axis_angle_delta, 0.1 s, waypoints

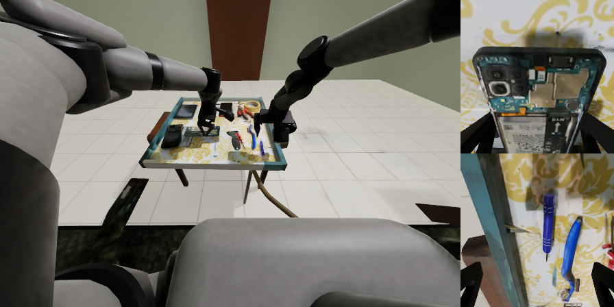R 456 -91 87, 15 -1 -99, 7 100 0, 89. L 547 168 46, 0 21 -98, -100 -2 0, 68. Base. Camera 66 58 393, 69 0 -72, 0 -100 0

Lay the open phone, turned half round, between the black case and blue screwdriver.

right position: 0.1 0.0 0.0; rotation: -0.80 0.06 -0.60 0.6; gripper: 9.0
left position: -0.7 -0.6 0.3; rotation: 0.00 -0.04 1.00 10.7; gripper: 2.8
base: 0.0 0.0 0.0
